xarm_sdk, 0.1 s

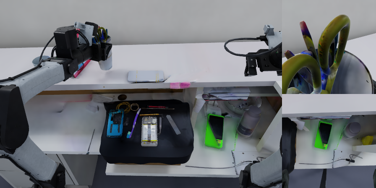R 272 -356 485, 50 -2 -87, -1 -100 1, 98. L 463 196 488, 90 -39 -18, -39 -92 1, 76. Camera -253 -3 872, 74 5 -67, 4 -100 -3
right.set_servo_cartesian([271.8, -356.4, 484.8, 179.1, -29.8, 0.2])
right.set_gripper_position(850)
left.set_servo_cartesian([462.6, 195.5, 487.5, 176.9, -79.5, -20.1])
left.set_gripper_position(658)

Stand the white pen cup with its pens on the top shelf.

right.set_servo_cartesian([271.8, -356.4, 484.9, 179.1, -29.9, 0.1])
left.set_servo_cartesian([475.5, 198.1, 472.0, 177.4, -78.3, -18.0])
left.set_gripper_position(608)
